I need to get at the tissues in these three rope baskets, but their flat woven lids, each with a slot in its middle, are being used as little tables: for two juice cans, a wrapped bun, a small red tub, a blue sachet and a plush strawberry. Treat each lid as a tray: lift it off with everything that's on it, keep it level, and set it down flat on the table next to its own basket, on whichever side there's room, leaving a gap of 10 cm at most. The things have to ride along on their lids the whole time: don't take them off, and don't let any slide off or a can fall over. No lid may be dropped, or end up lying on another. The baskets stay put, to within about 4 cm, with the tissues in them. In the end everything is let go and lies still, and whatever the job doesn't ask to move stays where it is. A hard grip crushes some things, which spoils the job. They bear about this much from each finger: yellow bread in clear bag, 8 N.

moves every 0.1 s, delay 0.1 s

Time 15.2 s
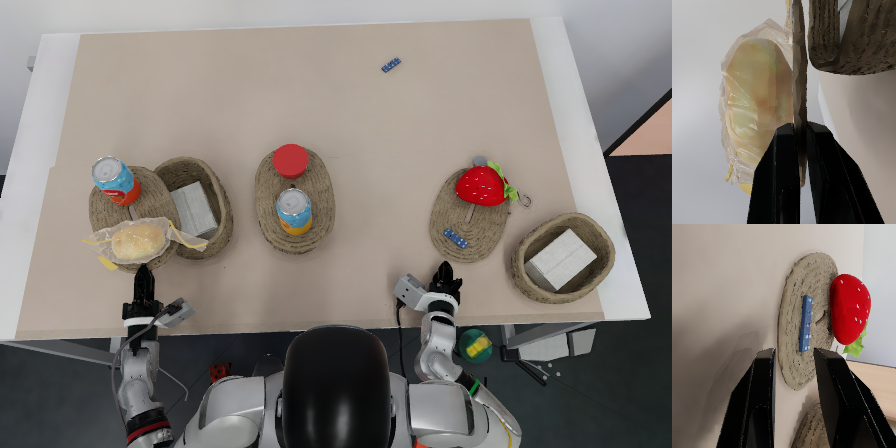C568 R556732318521544587522411539022e567711242 L409711309490497599497600503006e435703225

L446501470500498498494
L448507471499497497494
L461521478495496496494
L476534485492496496494
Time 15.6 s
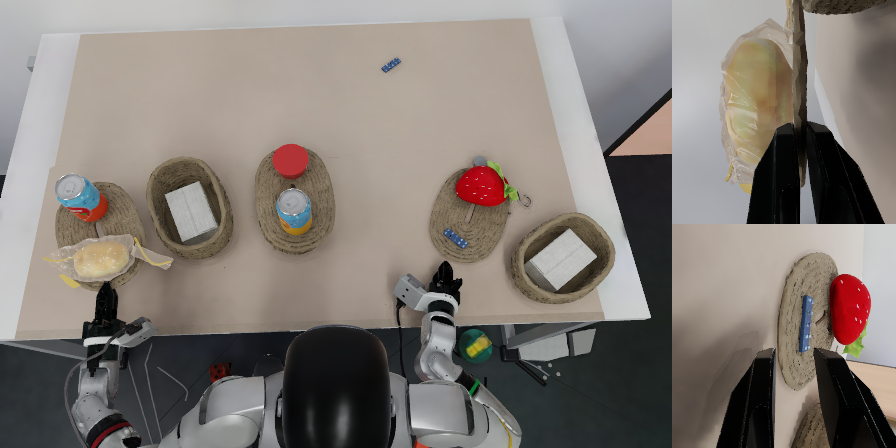C568 R556732318521544587522411539022e567711242 L395713303490498599498600502006e429697228

L489540490486497494494
L493537493484498494494
L492523495486498495494
L492514497488498495494
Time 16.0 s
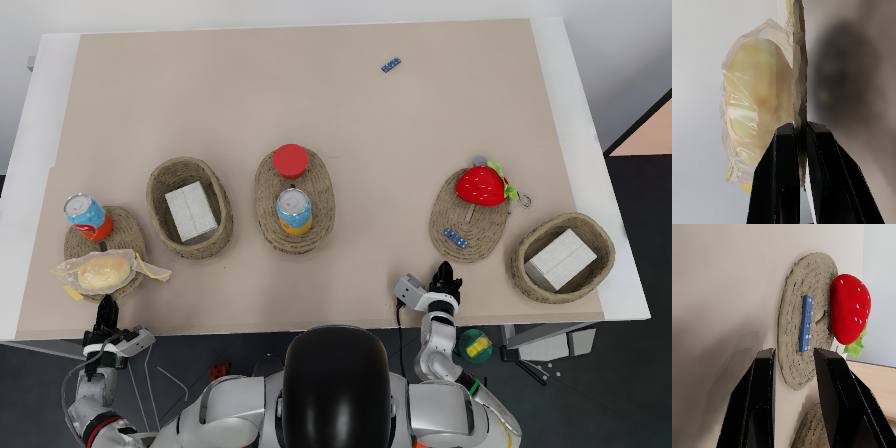C568 R556732318521544587522411539022e567711242 L393727300490515598504599485006e427698233

L492508497489497496514
L493511495488497495507
L494514494487497495510
L493517493485497494500
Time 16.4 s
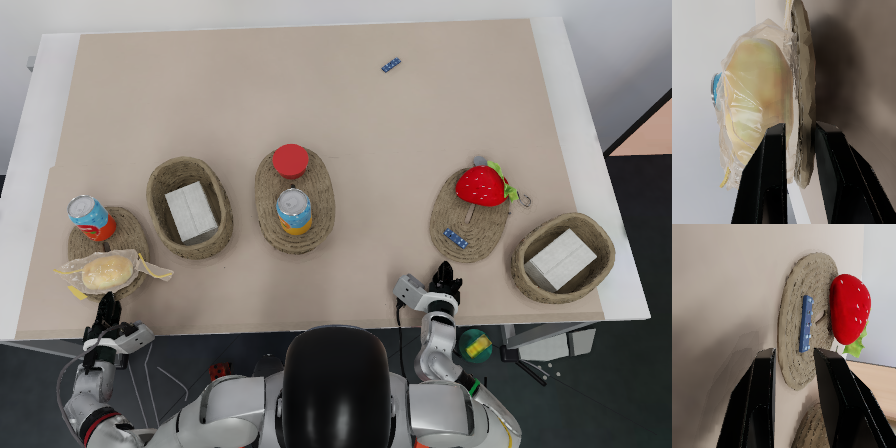C568 R556732318521544587522411539022e567711242 L392729302491524597509597476015e426697234

L494519492483498494510
L494519491483497494508
L497514484484497494506
L499510479486497494500
